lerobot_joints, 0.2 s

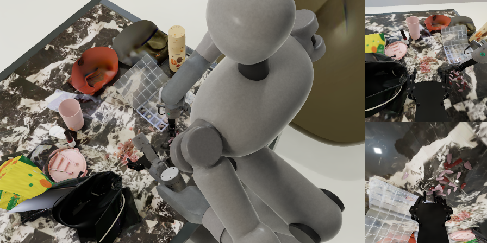R joints 58 7 -114 -75 -50 -32 53, 278 17 11, 0 0 -100, -51 86 0, 21. L joints 60 13 -1 -128 -6 15 -4, 250 220 152, 79 -14 -60, -16 -99 1, 69. Camera -303 614 1665, 31 -35 -89, -75 -67 0
{"right_j1.pos": 57.9, "right_j2.pos": 6.9, "right_j3.pos": -113.8, "right_j4.pos": -75.5, "right_j5.pos": -49.8, "right_j6.pos": -31.5, "right_j7.pos": 52.6, "right_grip.pos": 31, "left_j1.pos": 59.6, "left_j2.pos": 12.7, "left_j3.pos": -1.4, "left_j4.pos": -127.7, "left_j5.pos": -6.4, "left_j6.pos": 15.0, "left_j7.pos": -4.0, "left_grip.pos": 100}

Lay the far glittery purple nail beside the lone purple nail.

{"right_j1.pos": 58.6, "right_j2.pos": 7.5, "right_j3.pos": -113.3, "right_j4.pos": -77.2, "right_j5.pos": -48.6, "right_j6.pos": -31.6, "right_j7.pos": 53.7, "right_grip.pos": 26, "left_j1.pos": 59.6, "left_j2.pos": 12.7, "left_j3.pos": -1.4, "left_j4.pos": -127.7, "left_j5.pos": -6.4, "left_j6.pos": 15.0, "left_j7.pos": -4.0, "left_grip.pos": 100}
